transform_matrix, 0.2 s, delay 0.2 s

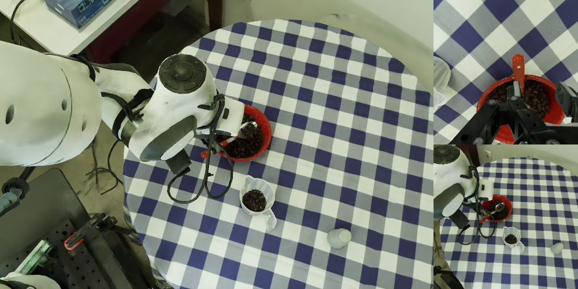R 519 85 130, 10 4 -99, 8 100 5, 45. Camera 346 -188 928, 21 29 -93, 80 -60 0
matrix: -0.991 0.080 0.105 0.519 0.085 0.996 0.037 0.085 -0.102 0.046 -0.994 0.130; gripper: 0.045

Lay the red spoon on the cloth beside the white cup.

matrix: -0.984 -0.054 0.168 0.504 -0.053 0.999 0.011 0.069 -0.168 0.001 -0.986 0.128
